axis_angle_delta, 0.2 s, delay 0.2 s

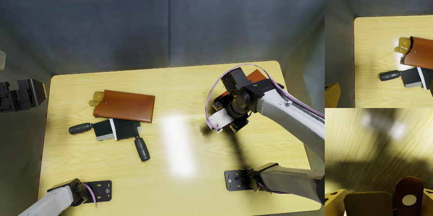R 233 -238 38, -3 1 -100, 86 50 -2, 73. L 276 359 296, 47 1 -88, 3 -100 1, 94. Camera 94 17 697, 28 -2 -96, -7 -100 0

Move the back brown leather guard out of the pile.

right position: 0.1 -0.3 -1.6; rotation: 0.89 0.40 0.20 2.8; gripper: 3.9
left position: 0.0 0.0 0.0; gripper: 9.4
